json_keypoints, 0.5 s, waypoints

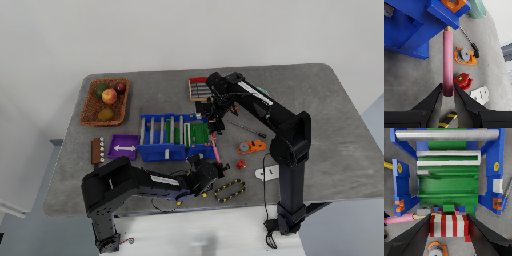R 366 -82 144, 2 24 -97, 100 -5 1, 48. L 225 -101 67, 61 -58 -54, -6 -72 70, 13. Camera -134 23 865, 57 -4 -82, -8 -100 -1
{"right": {"points": [362.7, -111.5, 260.1, 331.7, -80.7, 143.3, 399.5, -84.1, 144.1]}, "left": {"points": [150.9, -32.1, 132.0, 223.6, -112.8, 78.5, 225.5, -89.6, 55.9]}}

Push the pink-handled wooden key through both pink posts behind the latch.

{"right": {"points": [362.7, -111.3, 260.0, 354.3, -81.6, 143.5, 376.9, -82.7, 143.8]}, "left": {"points": [168.1, -27.5, 136.5, 251.2, -96.1, 82.6, 251.7, -81.6, 68.8]}}
